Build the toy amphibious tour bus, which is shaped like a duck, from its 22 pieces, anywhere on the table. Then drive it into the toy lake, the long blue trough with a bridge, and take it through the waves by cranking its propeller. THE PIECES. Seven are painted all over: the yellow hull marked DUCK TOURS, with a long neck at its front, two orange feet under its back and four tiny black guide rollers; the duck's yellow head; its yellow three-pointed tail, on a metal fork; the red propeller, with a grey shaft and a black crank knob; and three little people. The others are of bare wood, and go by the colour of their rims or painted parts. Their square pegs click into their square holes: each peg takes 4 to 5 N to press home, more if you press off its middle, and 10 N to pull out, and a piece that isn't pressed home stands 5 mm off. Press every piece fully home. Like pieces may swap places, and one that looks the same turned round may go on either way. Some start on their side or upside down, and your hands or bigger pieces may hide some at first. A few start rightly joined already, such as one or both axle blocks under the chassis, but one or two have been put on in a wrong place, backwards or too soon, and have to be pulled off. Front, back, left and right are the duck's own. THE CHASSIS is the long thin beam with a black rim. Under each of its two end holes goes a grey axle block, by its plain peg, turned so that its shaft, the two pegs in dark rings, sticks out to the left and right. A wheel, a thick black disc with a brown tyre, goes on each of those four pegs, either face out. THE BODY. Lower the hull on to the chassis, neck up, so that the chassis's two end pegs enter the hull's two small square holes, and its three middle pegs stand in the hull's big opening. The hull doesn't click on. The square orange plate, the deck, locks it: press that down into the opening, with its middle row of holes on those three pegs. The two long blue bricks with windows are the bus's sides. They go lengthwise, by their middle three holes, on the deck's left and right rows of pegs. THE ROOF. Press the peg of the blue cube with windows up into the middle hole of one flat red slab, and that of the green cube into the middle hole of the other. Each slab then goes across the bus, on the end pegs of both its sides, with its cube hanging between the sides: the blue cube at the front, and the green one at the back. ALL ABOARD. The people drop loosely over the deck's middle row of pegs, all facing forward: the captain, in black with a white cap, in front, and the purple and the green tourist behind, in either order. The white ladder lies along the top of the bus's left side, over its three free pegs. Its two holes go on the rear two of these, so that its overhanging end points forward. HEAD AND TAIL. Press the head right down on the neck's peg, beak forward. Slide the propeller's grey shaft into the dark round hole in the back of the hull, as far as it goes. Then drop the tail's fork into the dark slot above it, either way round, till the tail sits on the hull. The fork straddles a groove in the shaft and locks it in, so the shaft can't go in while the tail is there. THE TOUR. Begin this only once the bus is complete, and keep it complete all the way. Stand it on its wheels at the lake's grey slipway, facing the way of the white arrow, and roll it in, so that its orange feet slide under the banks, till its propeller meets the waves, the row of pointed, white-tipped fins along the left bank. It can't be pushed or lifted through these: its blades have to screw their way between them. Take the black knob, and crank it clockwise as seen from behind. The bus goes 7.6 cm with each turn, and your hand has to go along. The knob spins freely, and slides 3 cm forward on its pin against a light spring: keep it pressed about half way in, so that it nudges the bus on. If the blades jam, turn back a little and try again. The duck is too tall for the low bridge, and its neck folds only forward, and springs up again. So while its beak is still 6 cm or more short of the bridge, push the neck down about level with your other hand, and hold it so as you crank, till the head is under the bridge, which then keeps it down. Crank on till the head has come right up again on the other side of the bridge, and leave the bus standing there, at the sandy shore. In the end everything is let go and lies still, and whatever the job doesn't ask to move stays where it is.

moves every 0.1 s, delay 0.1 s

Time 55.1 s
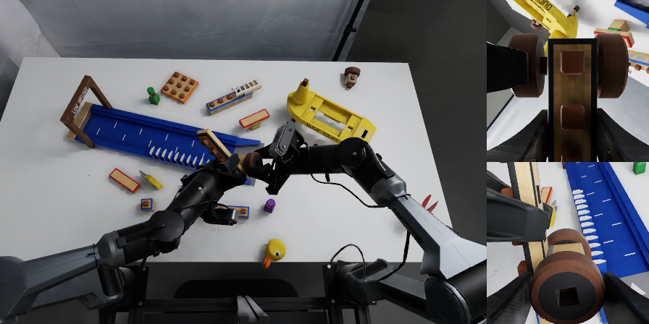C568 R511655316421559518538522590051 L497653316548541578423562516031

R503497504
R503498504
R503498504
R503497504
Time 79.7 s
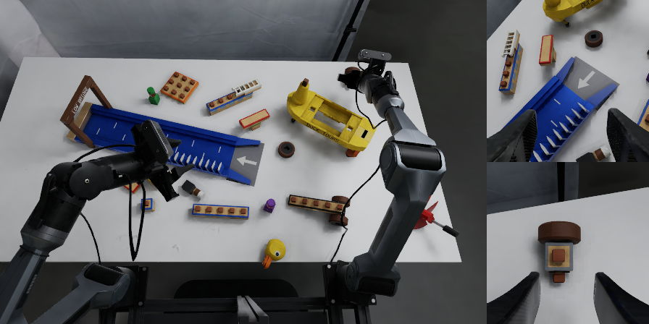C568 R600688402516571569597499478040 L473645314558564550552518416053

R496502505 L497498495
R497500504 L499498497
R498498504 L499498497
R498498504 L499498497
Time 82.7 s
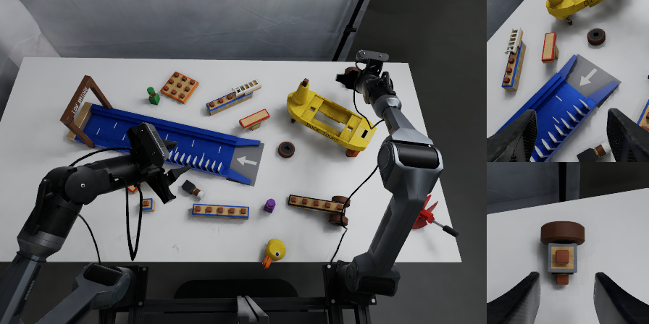C568 R600689403516570569598499478040 L471645314557564551553519417053

L501498498
L501498498
L501498498
L500498498
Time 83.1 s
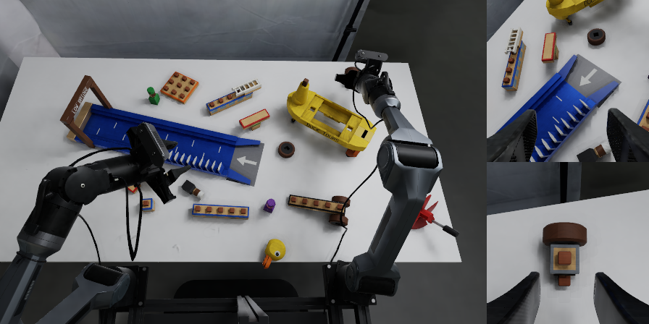C568 R599689403516570569598499478040 L471645314557564551553519417053

L500498498
L501498498
L501498498
L501498498
R501503503499500501500 L500498498
R502507507 L501498498
R504514512 L501498498
R506520513 L501499499
R507521512
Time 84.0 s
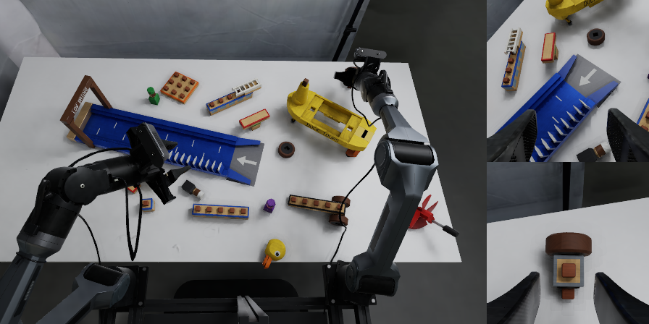C568 R599691407516569571598499479040 L471645313558564551553519417053

R507520510497502500500
R507516507497502500500 L501499499
R507512505 L501499499
R507509503 L501499499
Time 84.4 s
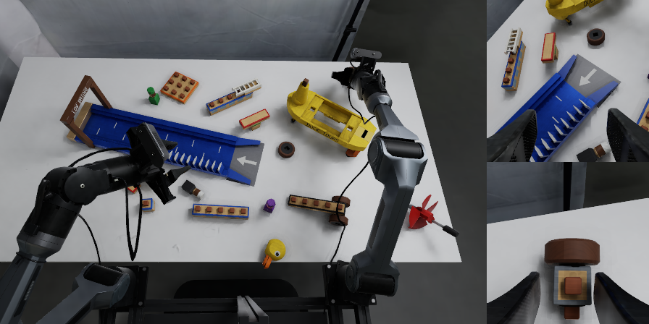C568 R599697412516569570598499479040 L471645313558564551553519417053

R506507501 L500499499
R505506498
R504505497
R504504496
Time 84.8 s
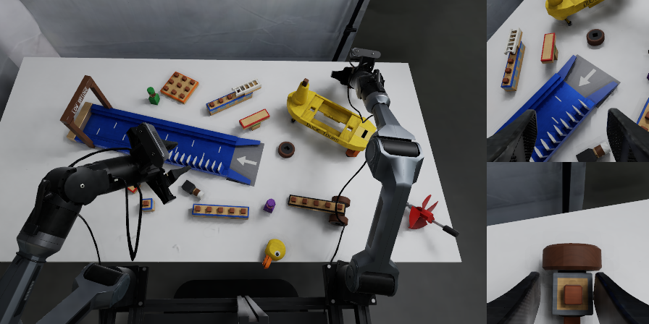C568 R600698413516569570598499479040 L471645313558564551553518417053

R504503496
R505503496
R505503496
R504503496498501500460
R504503496498500500460
R504503496498501501476
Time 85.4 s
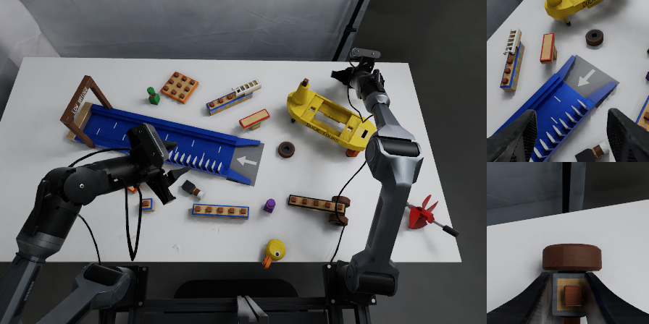C568 R600698413516569570598499479018 L471645313558564551553518417053

R504503496498501501488
R504503496498501501488
R504503496498501500488
R504498496
R504493496
R504484495
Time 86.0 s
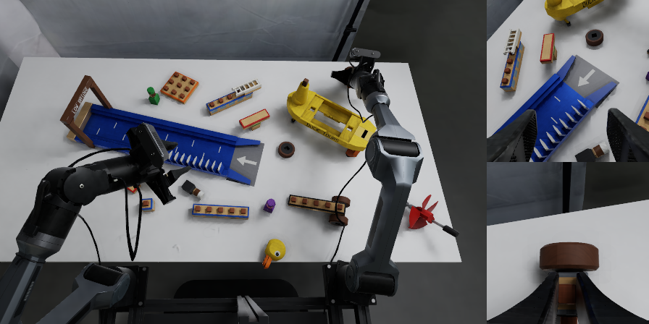C568 R600698413516569570598499479013 L471645313558564551553518417053

R503475495
R503473496
R503475498
R502482498
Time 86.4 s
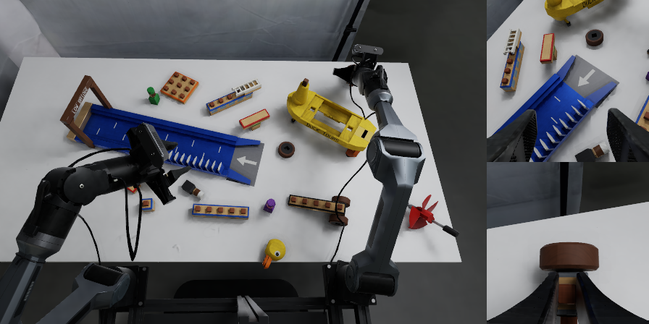C568 R600694413517571569598498478013 L471645313558564551553518417053

R502489498
R502492497
R502492498
R502492498
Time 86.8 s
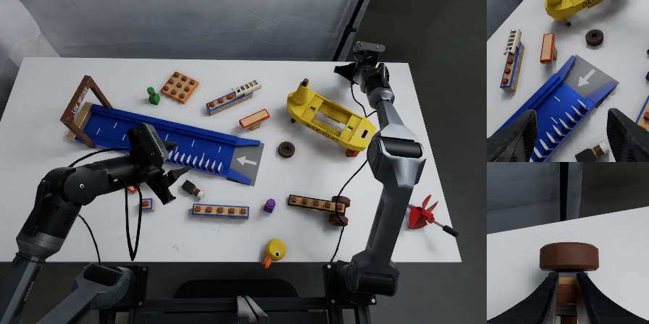C568 R601692413517571569598498478013 L471645313558564551553518417053

R502492498
R502493498
R502493498
R502493498
R502494499
R501496499
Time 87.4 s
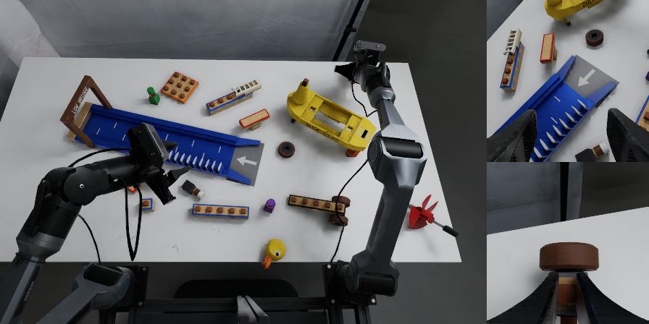C568 R600691413517571569598498478013 L471645313558564551553518417053

R501499499
hold
R502500499
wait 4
R493492498501500503490 L498491501503498499500
R484484497502500506490 L495482502507497499500
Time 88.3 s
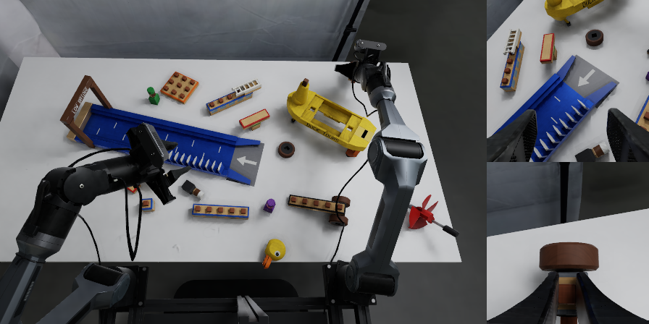C568 R600690413517571569598499478012 L471645313558564551553518417053

R472471494503500510490 L489468503513494498500
R460463492503500513490 L484457505518491498500
R450458488503499516490 L478452508521488498500
R446457485503499518490 L475450510522486498500
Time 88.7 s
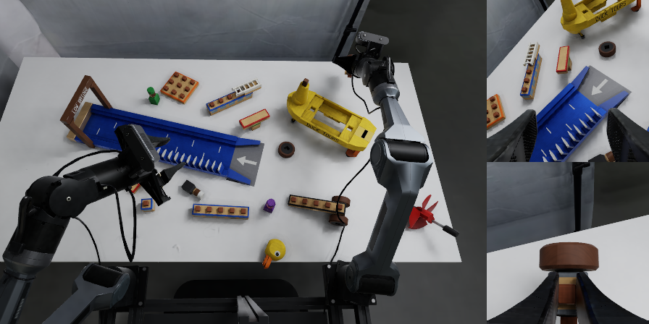C568 R595682411511570571597508477012 L469638312557557559556525421053

R445458481502498520490 L472451510522485498500
R446460479501498520490 L470452509522484498500
R446462475500498520490 L469452507522484497500
R445464473499497520490 L468452505522485497500
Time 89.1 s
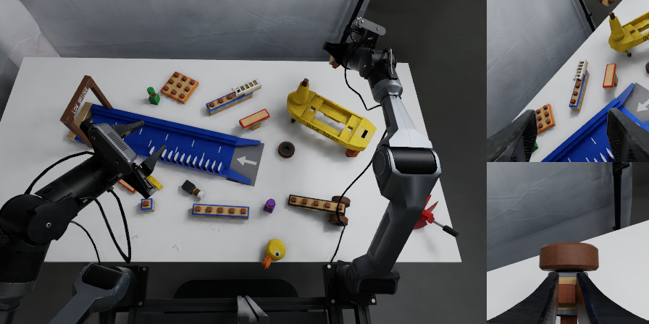C568 R576664405494567574593530480012 L460621315546539580568543441053

R451472473498497518490 L473457503520487497500
R457478475498497516490 L476461502518489497500
R462483476497497514490 L479465502517490498500
R473491483497498510490 L486474501512493498500
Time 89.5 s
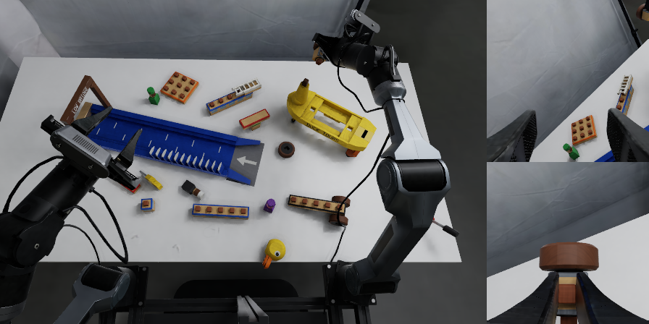C568 R562652397480565573587547483012 L452610316535521591576551459053

R473491482497498510490 L486474499512493498500
R471490478496498511490 L485472497514494498500
R466488474496497513490 L484467495516494498500
R473492480497497510490 L489474497513495499500
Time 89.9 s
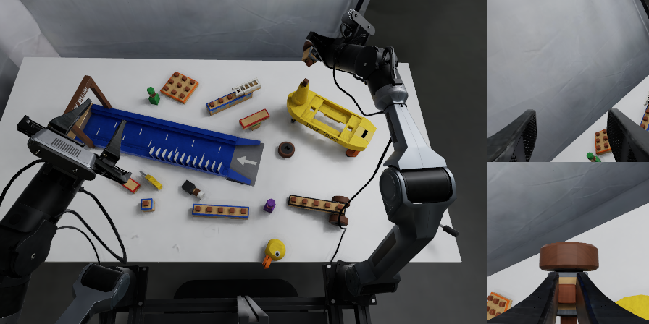C568 R554647390471564571581556483012 L447602315528509596579555472053

R473493479496497510490 L490476496513495499500
R472494475495497511490 L489474494514495498500
R467493470494496513490 L489471492516495499500
R474495477495497510490 L492478494512497499500
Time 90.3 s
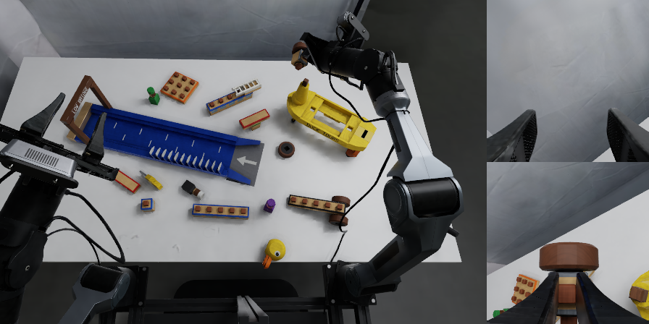C568 R546643383461562568575564484012 L443594312522494597581557485053

R474496476494496510490 L494478493513498500500
R473497473493496511490 L495478491514498500500
R469497467492495512490 L495474489516498500500
R475498475494497510490 L496479491513498501500
